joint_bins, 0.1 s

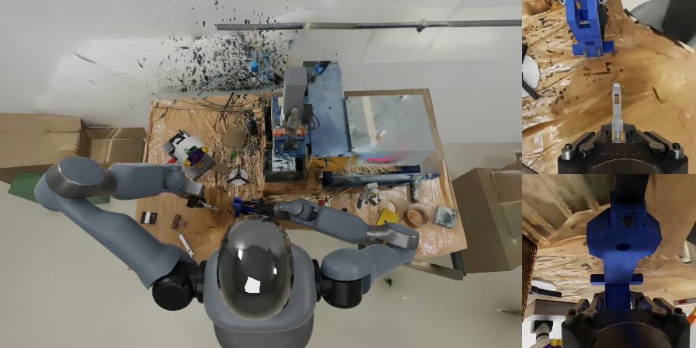R joints -32 43 -45 110 -148 12 13, 310 89 29, 20 85 -49, -97 23 0, 34. L joints 108 49 -37 -117 -44 5 28, 316 240 61, -6 -19 -98, -95 31 0, 16. Camera -16 -15 1283, 36 1 -93, -1 -100 -1

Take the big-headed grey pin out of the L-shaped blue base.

128 128 128 128 128 128 128 45 130 128 128 129 129 127 127 0
